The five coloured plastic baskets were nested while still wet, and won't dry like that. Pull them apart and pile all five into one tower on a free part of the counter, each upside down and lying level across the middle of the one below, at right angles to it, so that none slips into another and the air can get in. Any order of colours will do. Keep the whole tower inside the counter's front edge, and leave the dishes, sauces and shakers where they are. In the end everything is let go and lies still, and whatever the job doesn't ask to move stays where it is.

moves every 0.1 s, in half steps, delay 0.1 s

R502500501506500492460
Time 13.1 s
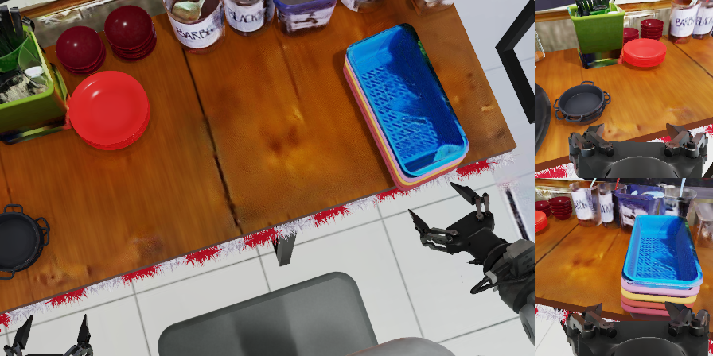C575 R569780316459559569585496553090e627713177 L414780265500559581600499500090e453736126

R504500502511500485460
R500500500522498470460
R504500502530496456460
R495500496534494452470
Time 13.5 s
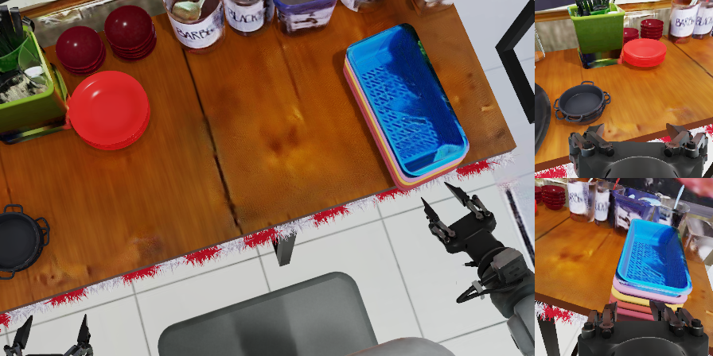C575 R571780318470556577581473551042e626712176 L414780265500559581600499500090e453736126

R495500496537494446483
R491504491538496444495
R490504493538498443500
R489510495536502439500
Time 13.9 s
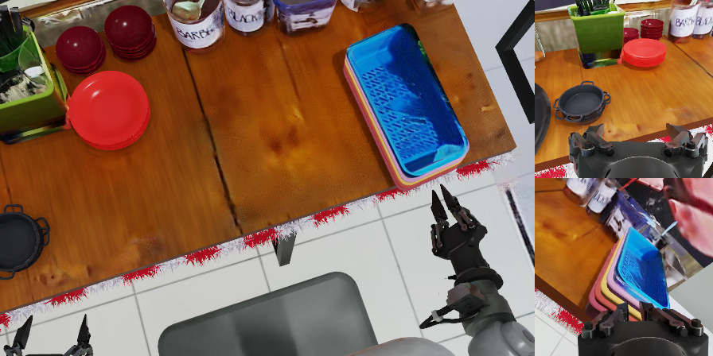C575 R573779319489539591557427538018e625713175 L414780265500559581600499500090e453736126

R490508498536504437500
R485504500538508438500
R487508501538512438500e421606487
R483508503527510459500e412588476
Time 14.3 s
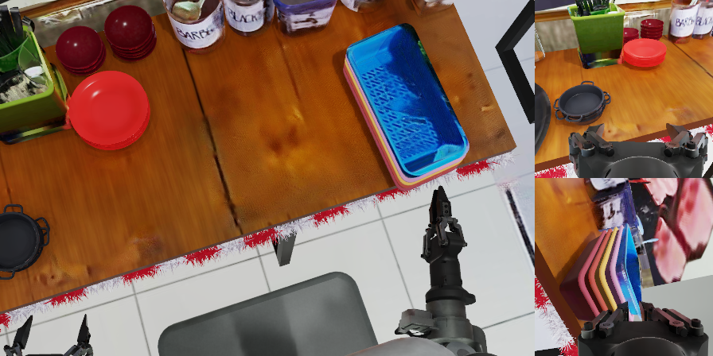C575 R573779319506512599514402511018e621727177 L414780265500559581600499500090e453736126

R493512506516512479500
R498502505509506491500
R497504503e479512493
Re484504491
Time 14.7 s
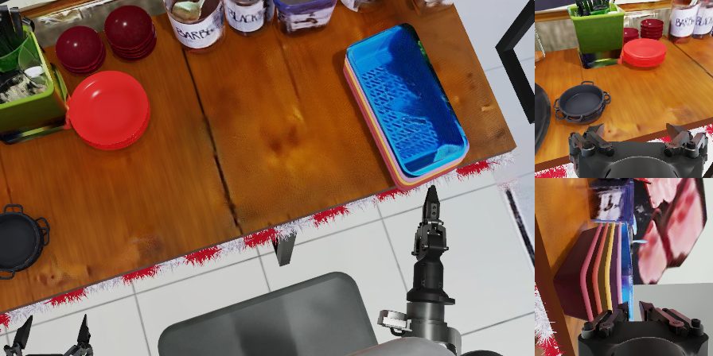C575 R571780320512500599498400500018e610738175 L414780265500559581600499500090e453736126

hold
hold
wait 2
R492500518
R482500536
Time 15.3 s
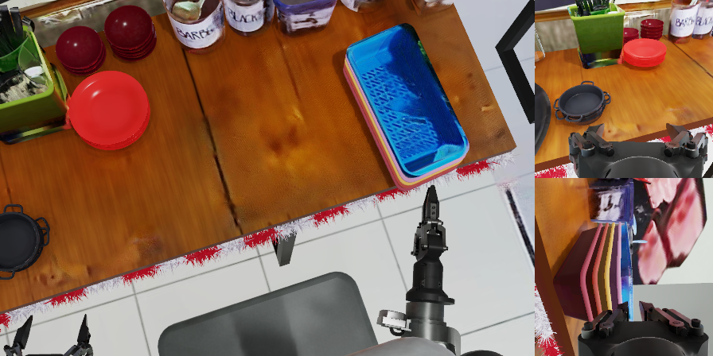C575 R571780320512500599498400500018e608740174 L414780265500559581600499500090e453736126

R480498539e451544502
R483498534502502501500e438540492
R499500522502506501500
R497498516
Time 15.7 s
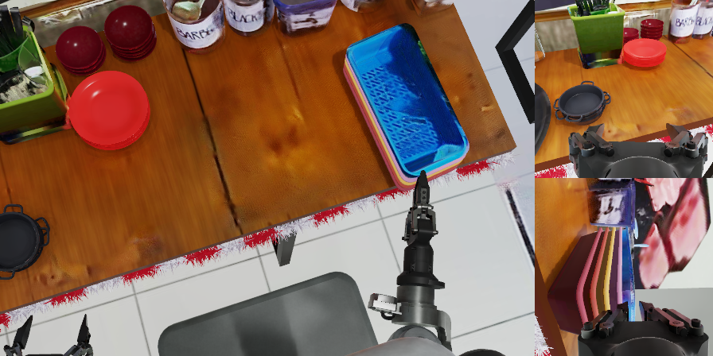C575 R567780327512500599498400500018e601746175 L414780265500559581600499500090e453736126

R499500508500500500482e473508492
R501498503500500500482e471504487
R505500498500502500490
R503500499500502500495
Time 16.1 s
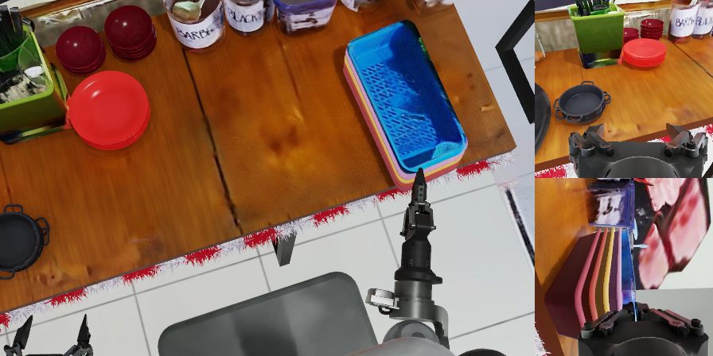C575 R567780329512499599498400500006e597748174 L414780265500559581600499500090e453736126

R502488501500502500495
R502478501500500500495
R500454500
R501438498
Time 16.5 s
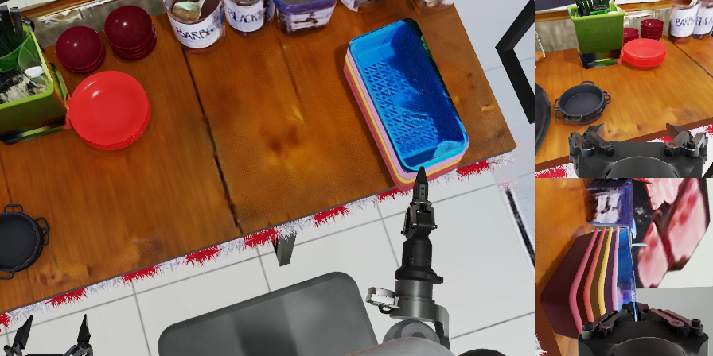C575 R567778329513500599499400500006e597747174 L414780265500559581600499500090e453736126

R500442500e498486486
R500460500e492492488
R503482499
R501492498
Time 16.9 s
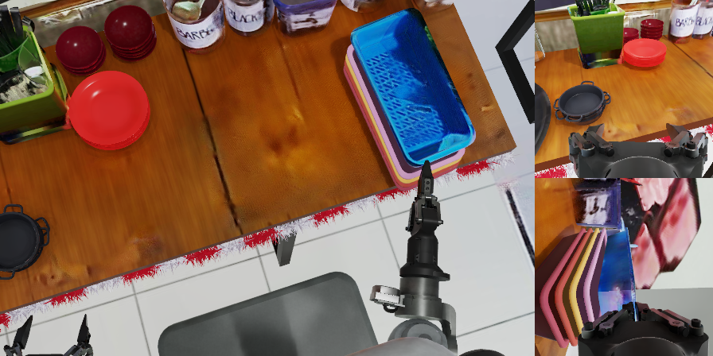C575 R567769329512500599498400500006e598745172 L414780265500559581600499500090e453736126

hold
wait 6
R497480501503496508495
R493464501504492515495
R479456504507480544495
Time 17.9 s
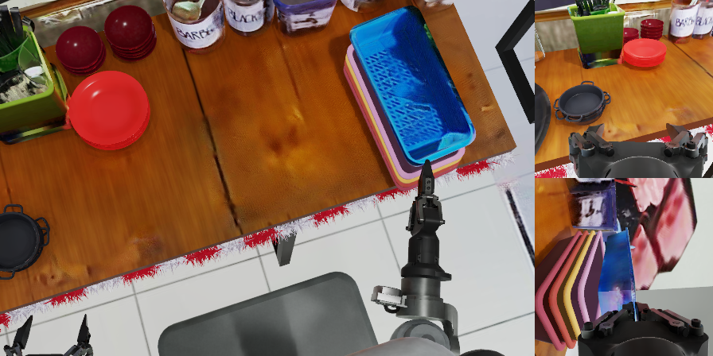C575 R567766329511499599503400499006e598743171 L414780265500559581600499500090e453736126

R463456504508470571495
R461468498504470580495e571468523
R458484497498470584495e578472532
R442500494491466586495
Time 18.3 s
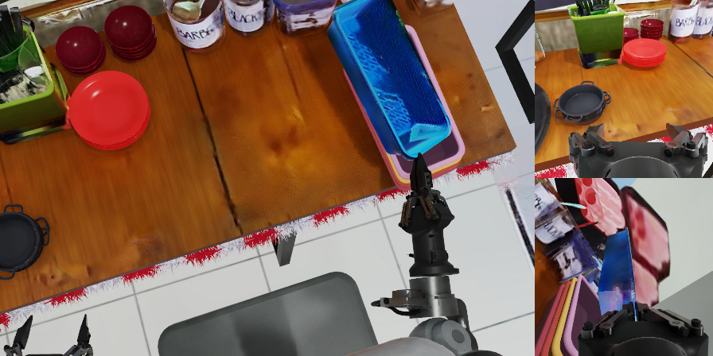C575 R558758329493496600555416501006e605739172 L414780265500559581600499500090e453736126

R447508492486470586495
R447522492480472585495
R445528491474474583495e533500530
R439532489472476584495e529506533
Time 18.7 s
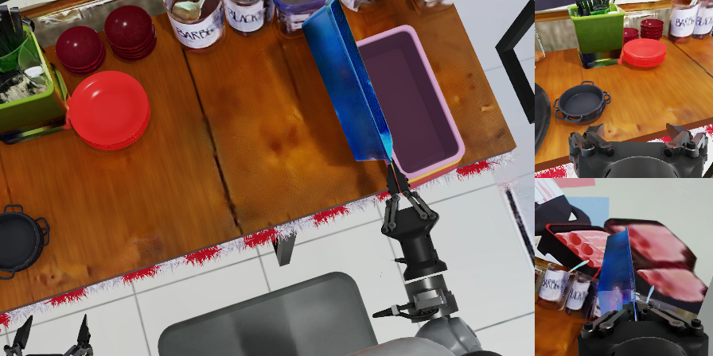C575 R547759326474497597592469523006e613737177 L414780265500559581600499500090e453736126

R435536489470476583495
R435544489464478580495
R436546487463480580495
R434550486461482579495e477532507
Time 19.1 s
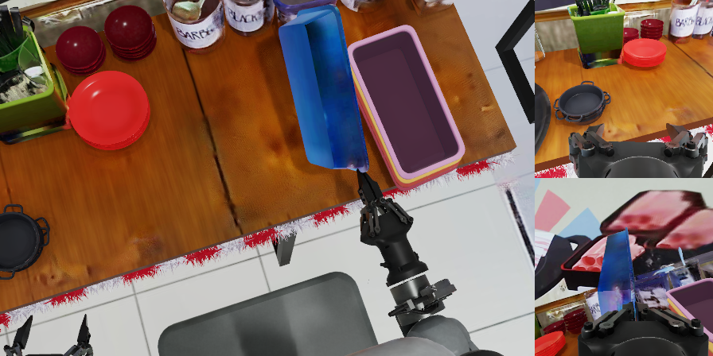C575 R536766324461500592586536536006e617739183 L414780265500559581600499500090e453736126

R434558486458486575495e454540491
R443562490453494576495
R439566490453494576495
R437574490454496569495e433544488
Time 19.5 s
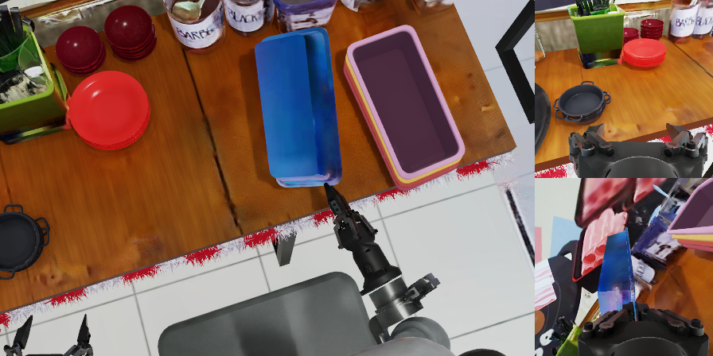C575 R524778321452505587547586521006e612746184 L414780265500559581600499500090e453736126

R439580490454500565495e422544483
R458566497465504550495
R469552497477504533495
R482534501488502517495
